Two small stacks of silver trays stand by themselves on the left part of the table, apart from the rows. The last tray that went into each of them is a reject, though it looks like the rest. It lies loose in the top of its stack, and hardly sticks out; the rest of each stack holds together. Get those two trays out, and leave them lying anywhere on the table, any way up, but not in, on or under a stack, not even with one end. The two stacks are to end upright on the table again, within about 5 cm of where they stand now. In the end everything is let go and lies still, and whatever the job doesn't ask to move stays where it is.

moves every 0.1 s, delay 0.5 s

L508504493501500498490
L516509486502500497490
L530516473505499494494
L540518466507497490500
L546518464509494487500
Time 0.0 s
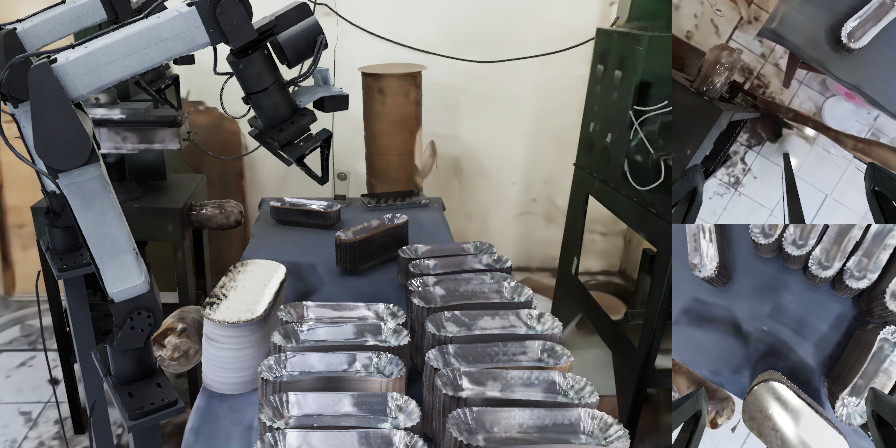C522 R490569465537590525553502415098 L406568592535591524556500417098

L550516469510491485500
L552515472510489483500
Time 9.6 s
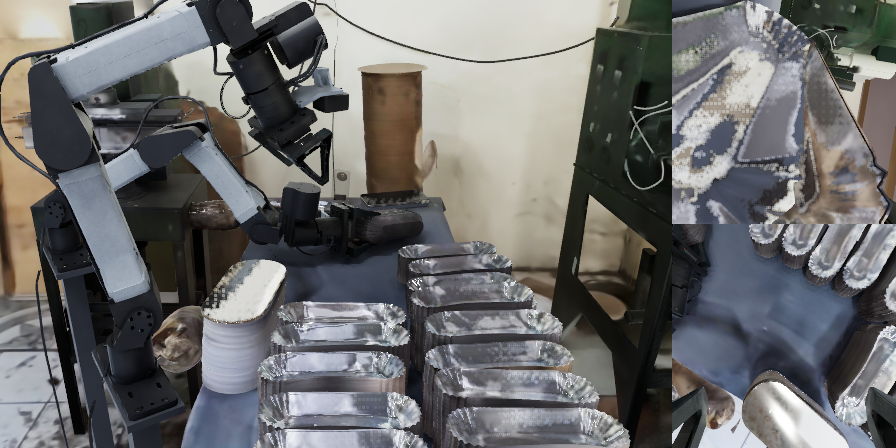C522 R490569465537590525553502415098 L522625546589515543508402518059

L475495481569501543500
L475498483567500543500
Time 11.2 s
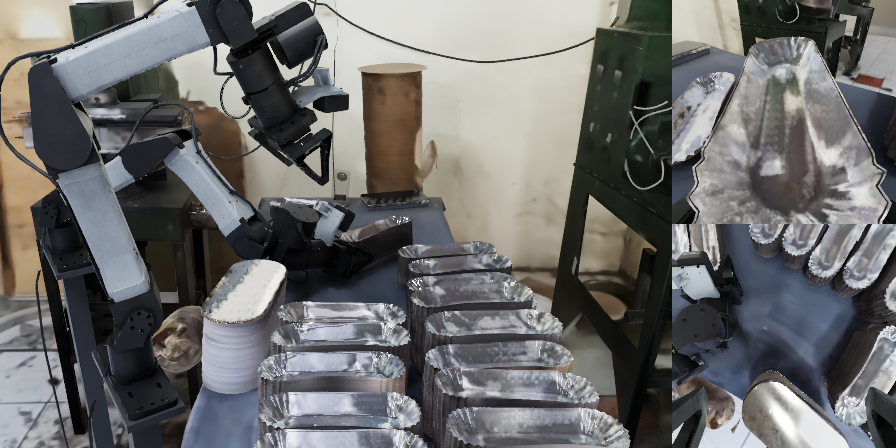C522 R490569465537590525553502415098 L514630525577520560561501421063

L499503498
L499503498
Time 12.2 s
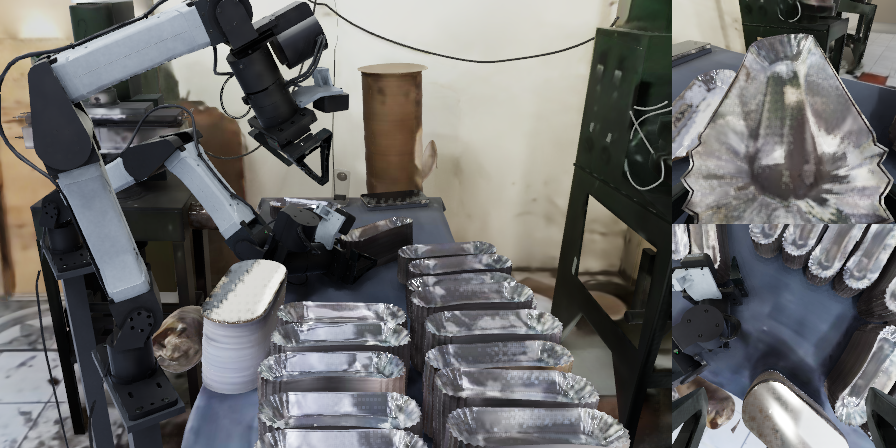C522 R490569465537590525553502415098 L513631525577520561562503421082

hold
hold
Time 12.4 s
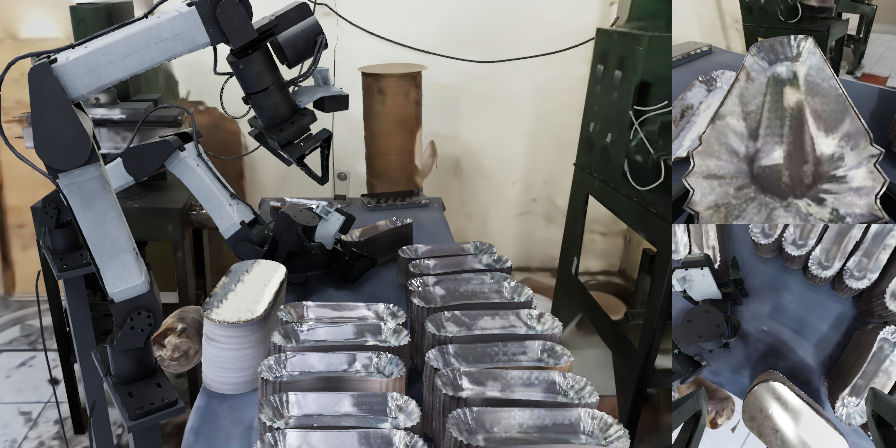C522 R490569465537590525553502415098 L513631525577520561562503421082

hold
L493496495499500500500
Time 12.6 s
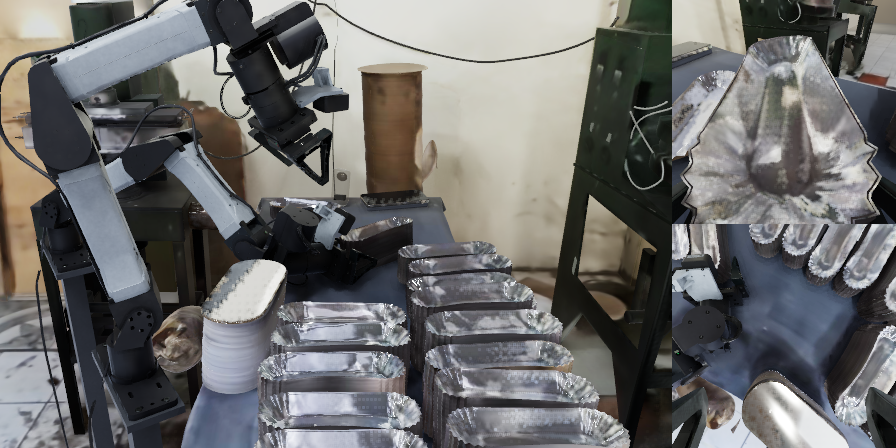C522 R490569465537590525553502415098 L513631525577520561562503422082

L485493489498500501500
L471487479497500503500
L459478471496500504500
L454464475495501503506
L452461483494502503506
L452465513494507502500
L452472537495511502500
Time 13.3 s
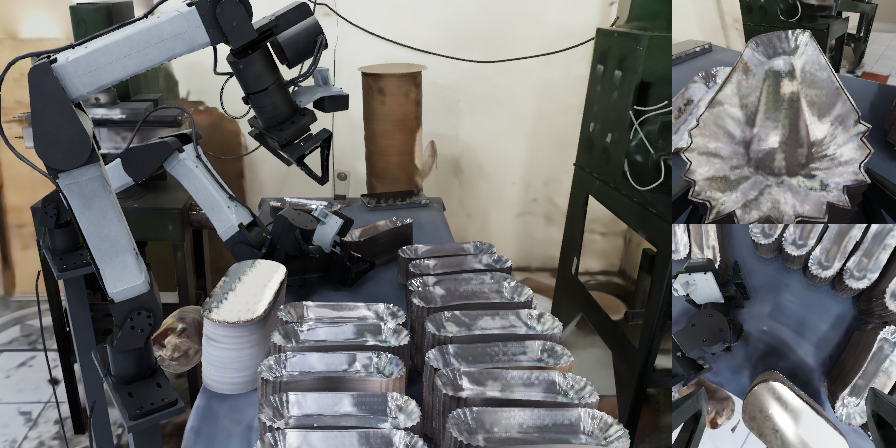C522 R490569465537590525553502415098 L511633523576521561562504421082

L454476554495516502500
L462473556494520500500
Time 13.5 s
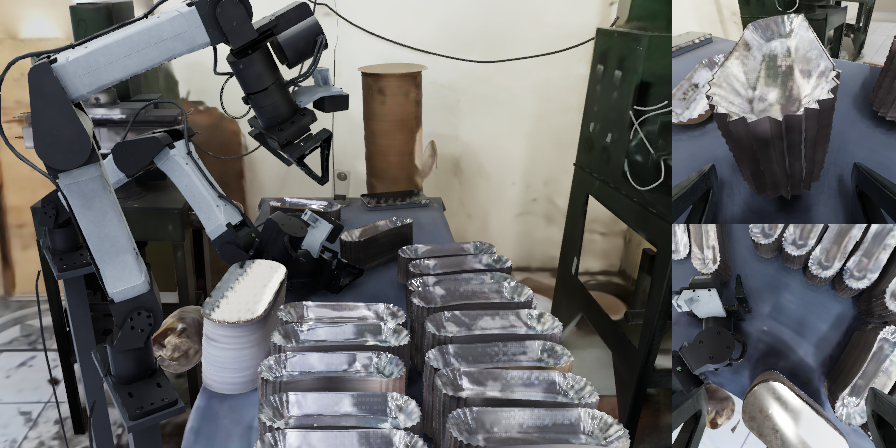C522 R490569465537590525553502415098 L505632518576524560560506420083

L467469552494523497500
L468468546494527496500
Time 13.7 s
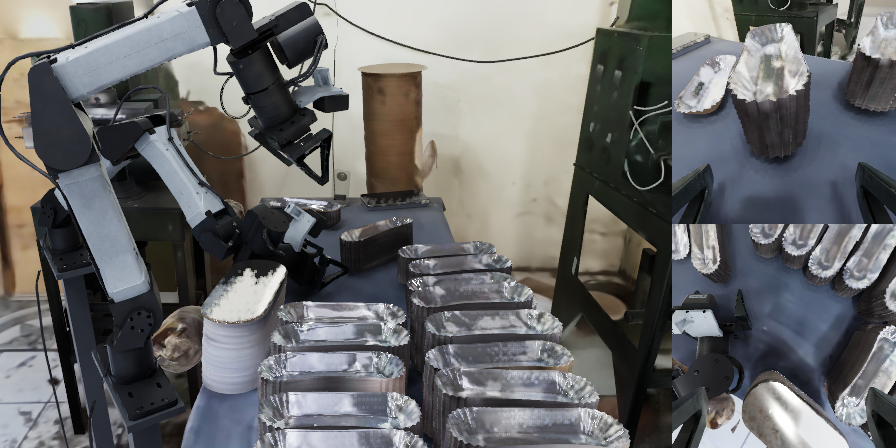C522 R490569465537590525553502415098 L497627513578527556557506418087

L469473544495529496500
L470478544496531496500
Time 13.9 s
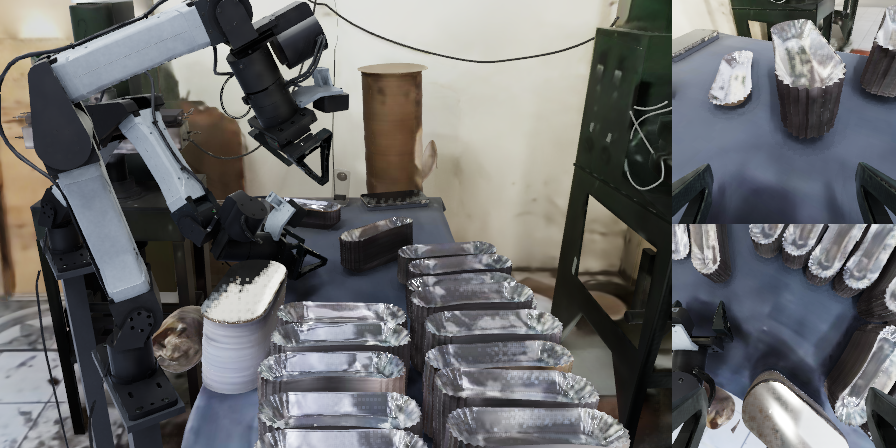C522 R490569465537590525553502415098 L487625520579531553553508416087

L471482543497532496500
L470485540498534496500
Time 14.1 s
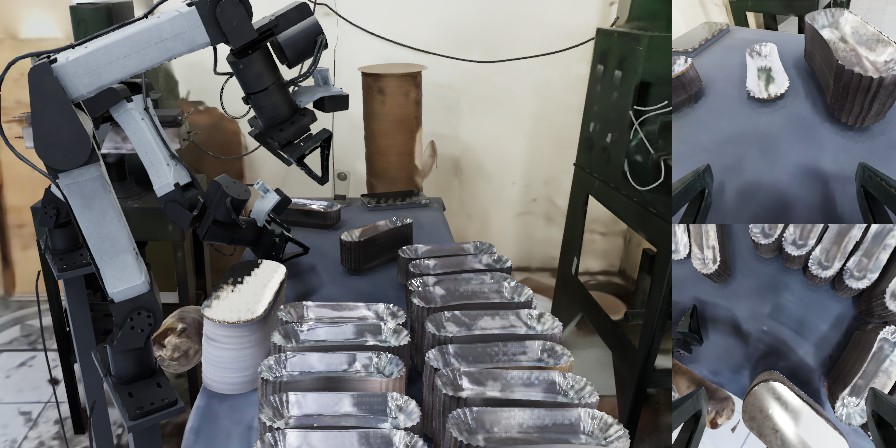C522 R490569465537590525553502415098 L479624532581535547548508413087

L468487537499535496500
L467487534499537496500
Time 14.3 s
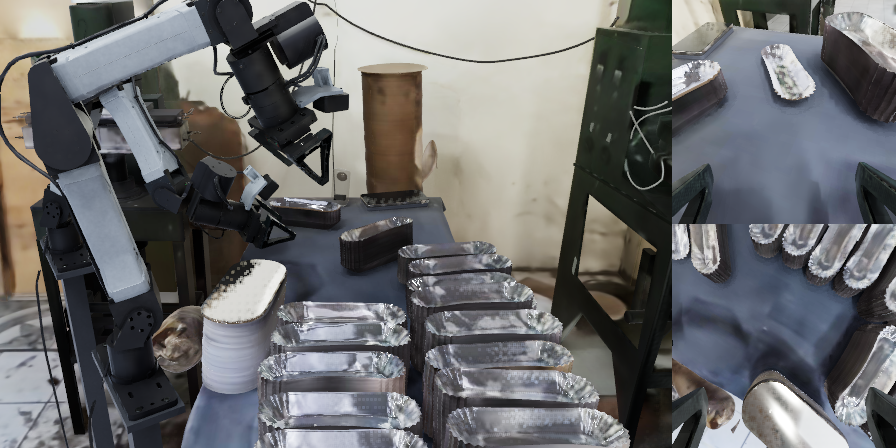C522 R490569465537590525553502415098 L473621542584537539540506408087

L471494530499537496500
L476500526499536497500
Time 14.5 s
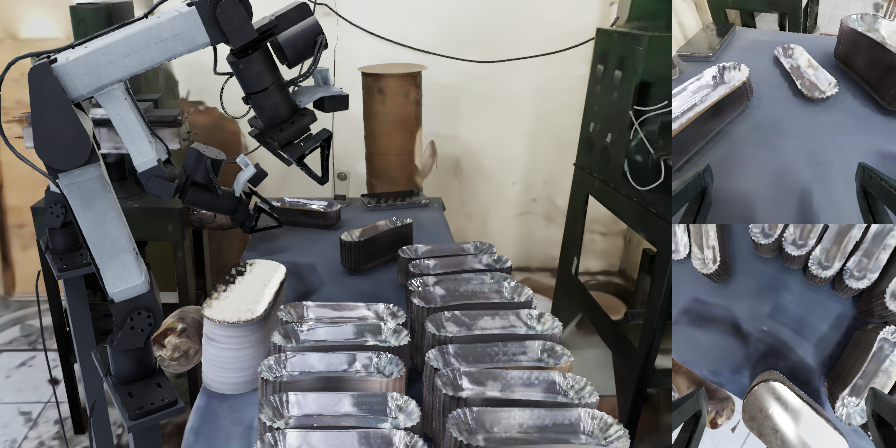C522 R490569465537590525553502415098 L467620554587538530531504405087

L487504520499533497500
L492511515498530498500
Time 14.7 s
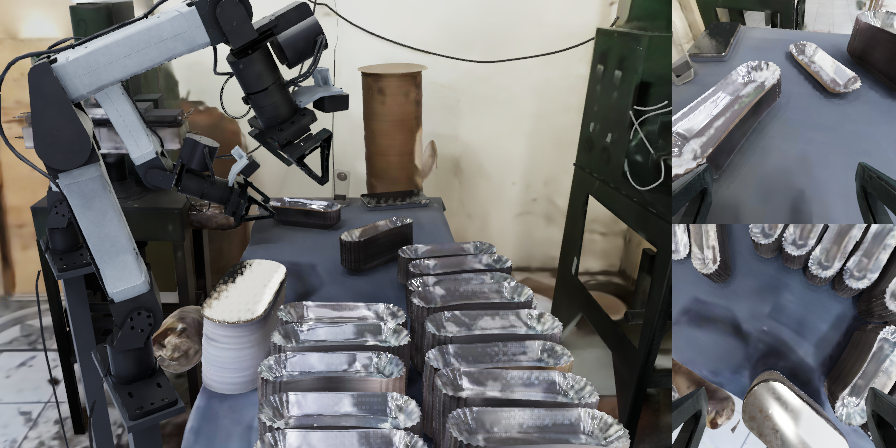C522 R490569465537590525553502415098 L462619566590538521522502403087

L493510504497524499500
L492507498497519499500
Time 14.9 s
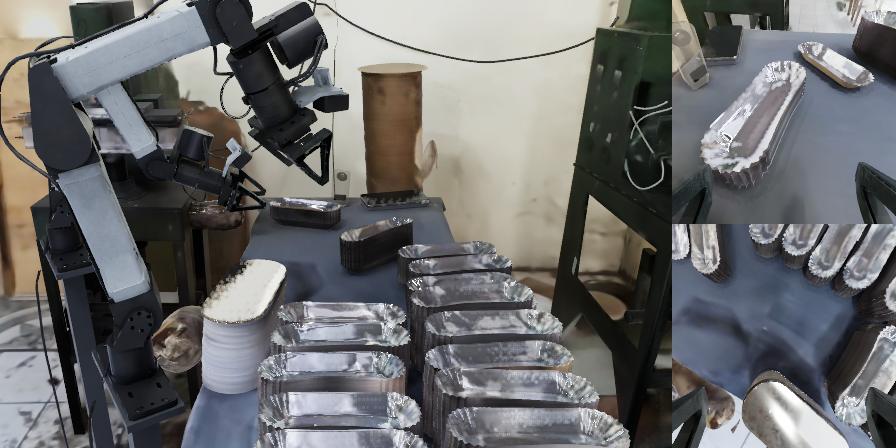C522 R490569465537590525553502415098 L457618577592538512512502401087

L492501490497514498500
L493498489497510498500
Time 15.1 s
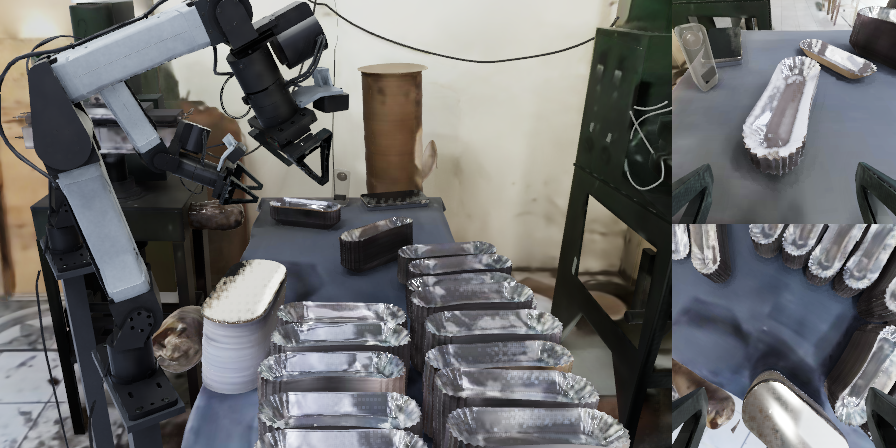C522 R490569465537590525553502415098 L454618586593537501500502400087

L493497490496507499500
L494497492496505499500
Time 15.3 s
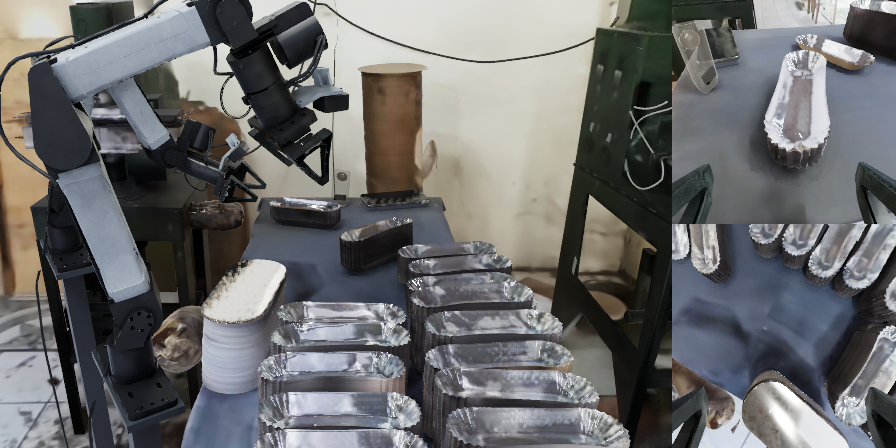C522 R490569465537590525553502415098 L454621592593537491489503401087

L494496493496504499500
L495496494497504499500
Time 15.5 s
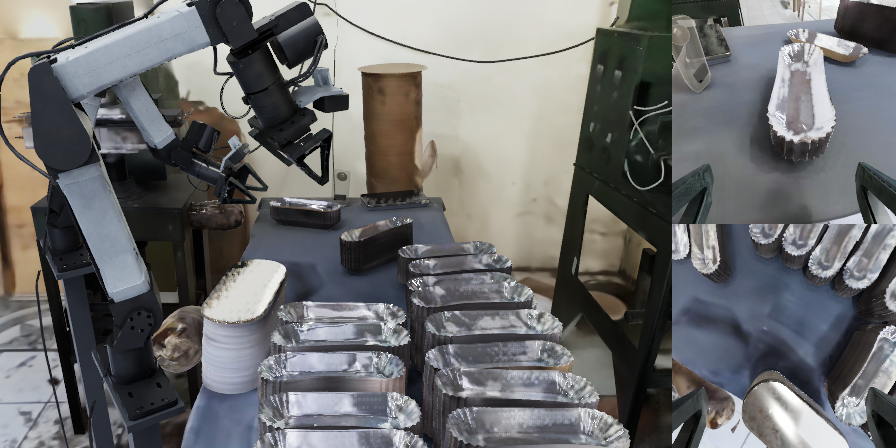C522 R490569465537590525553502415098 L454622593592537485482503402087

L495496495497503499500
L495496495497503499500
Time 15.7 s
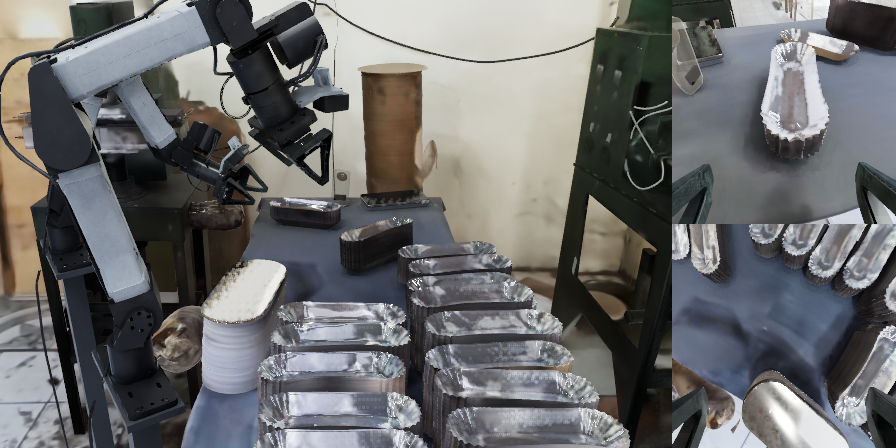C522 R490569465537590525553502415098 L453623592591537482479503402087

L495495495496503499500
L495495495496503499500
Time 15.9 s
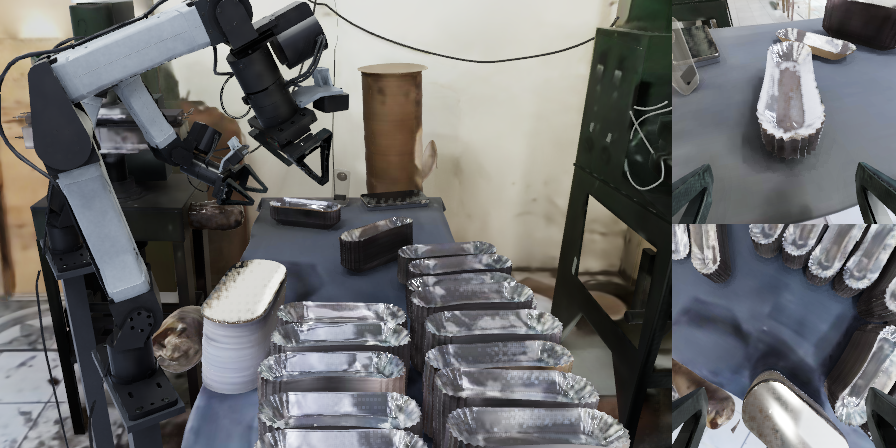C522 R490569465537590525553502415098 L453623592591537481478503402087

L495495495496503499500
L495495496497503498500
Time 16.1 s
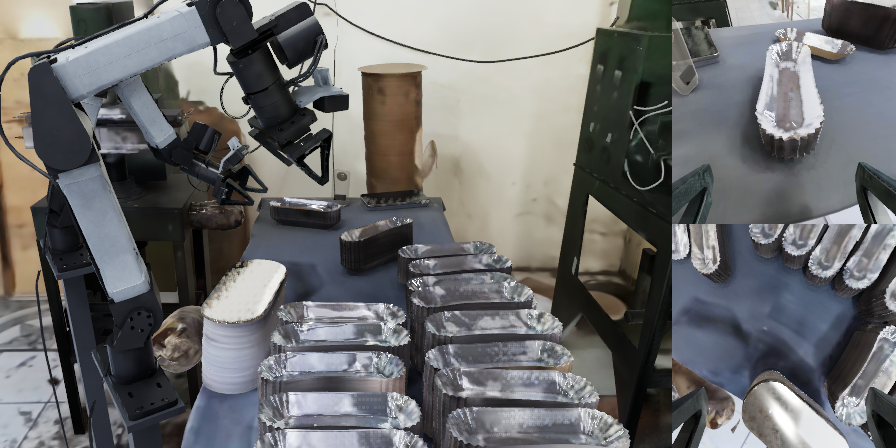C522 R490569465537590525553502415098 L453623592591537480478503403087

L495495496497503498500
L496495496497503498500
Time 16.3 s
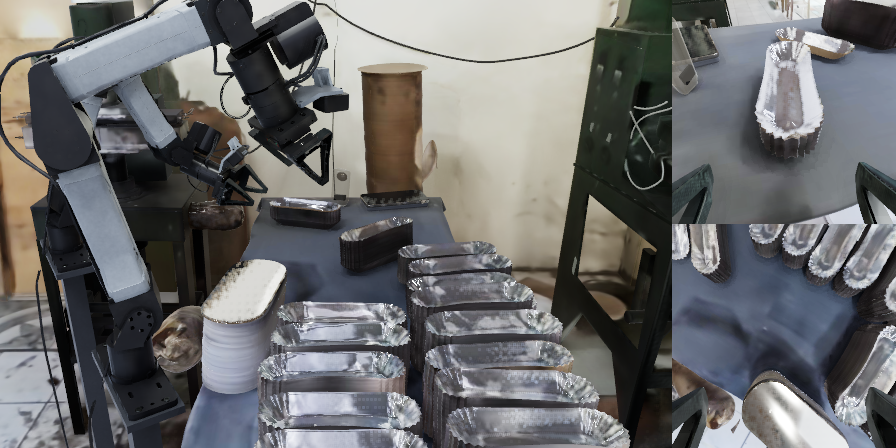C522 R490569465537590525553502415098 L453623592591537480478503403087

L497496496498502499500
L497496496498502499500
L497496497
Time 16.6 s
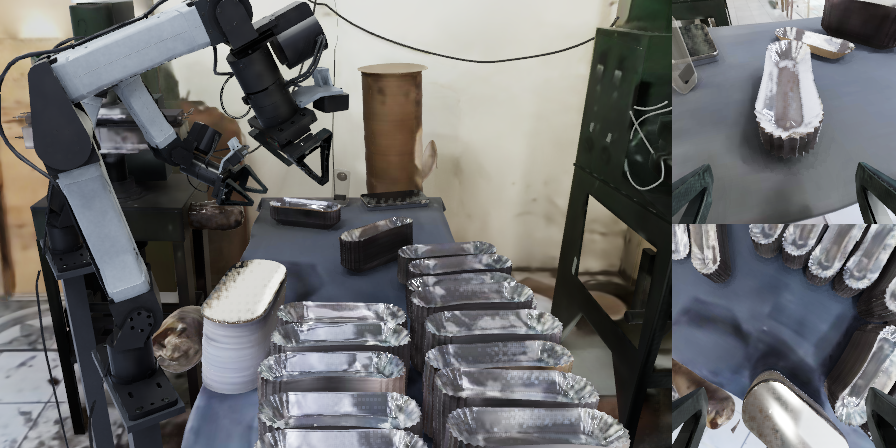C522 R490569465537590525553502415098 L453623591591537480478502403087

L497496497
L497496497
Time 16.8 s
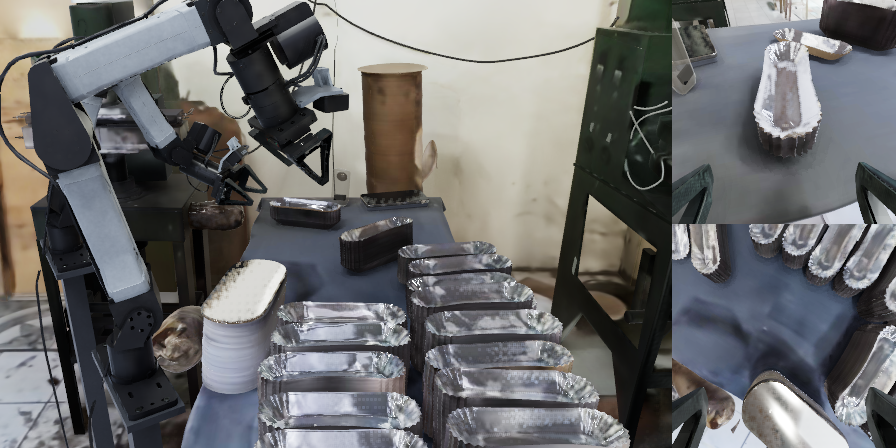C522 R490569465537590525553502415098 L453623591591536479477502403087

L497496497
L497496497
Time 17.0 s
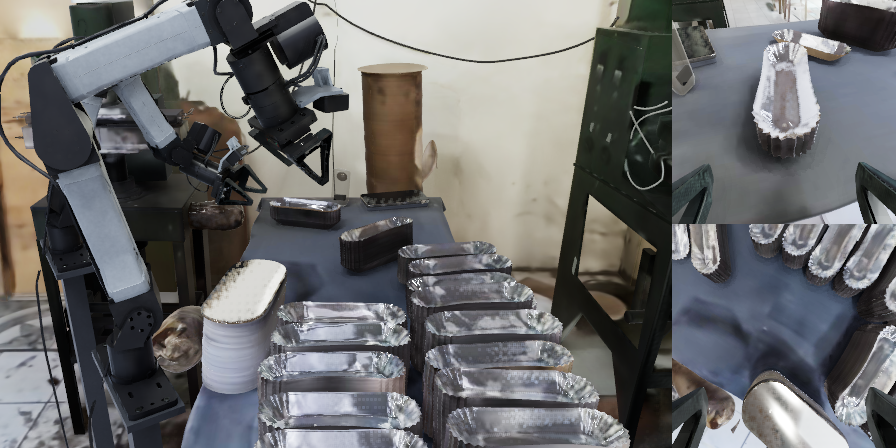C522 R490569465537590525553502415098 L453623591591536479477502403087

L497496498
L498496498
L499497499
L499497499
L499497499
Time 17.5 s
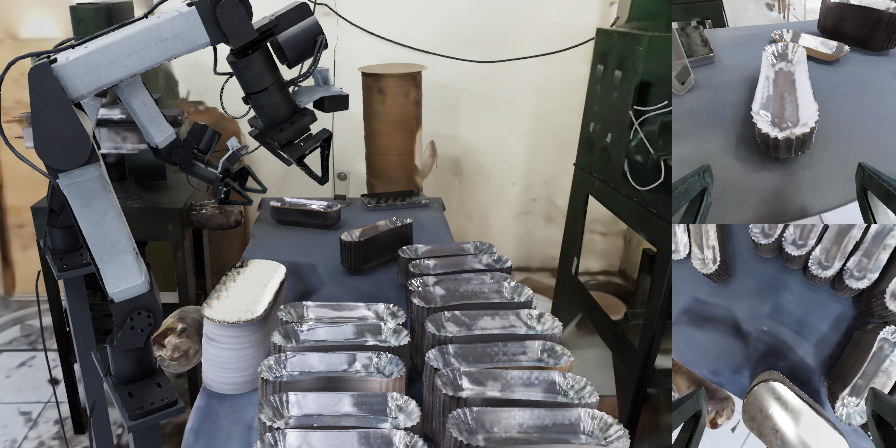C522 R490569465537590525553502415098 L453623591591536478476501403087

L499497499
L499497499
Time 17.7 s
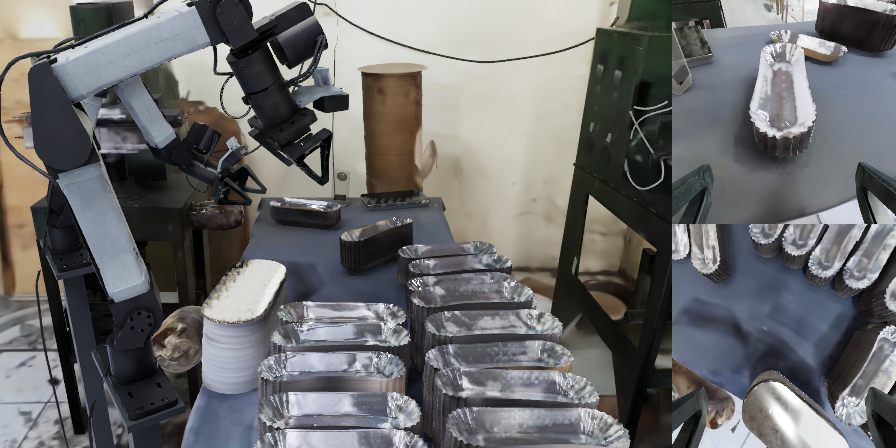C522 R490569465537590525553502415098 L452623591591536477476500403087

L499497499
L499497499
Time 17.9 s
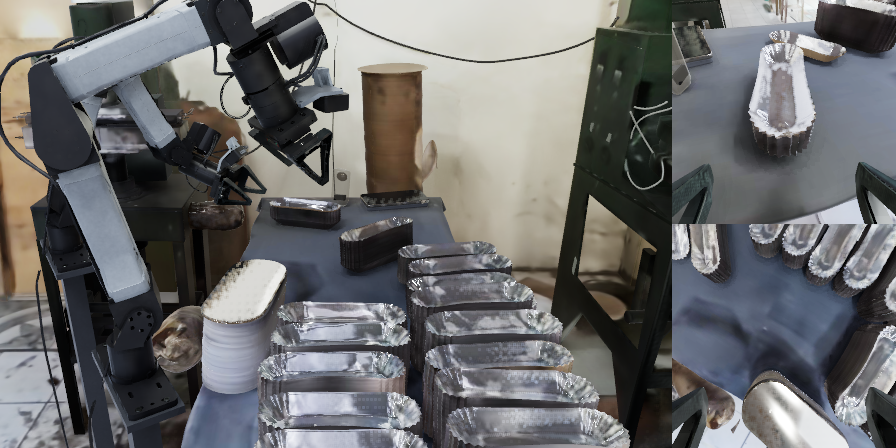C522 R490569465537590525553502415098 L452623591591536477475500403087

L499497499
L499497500
L499498499
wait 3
L506507498499500499500
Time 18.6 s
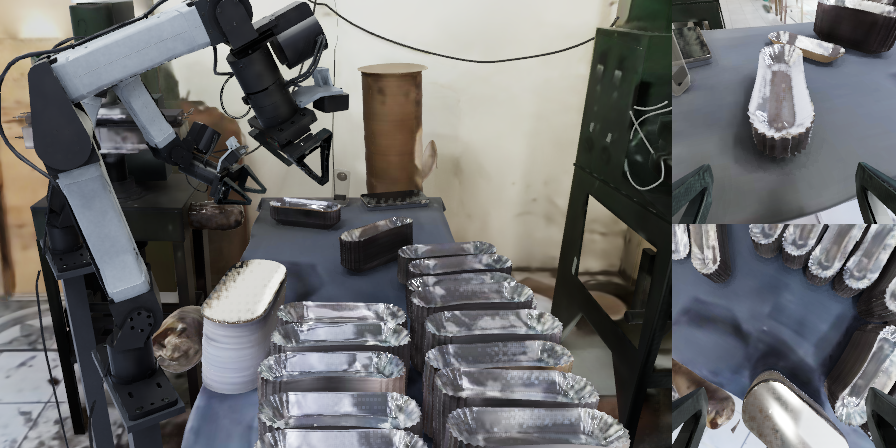C522 R490569465537590525553502415098 L452622591591535477475500403087

L512512497499499497500
L525523494498499494500
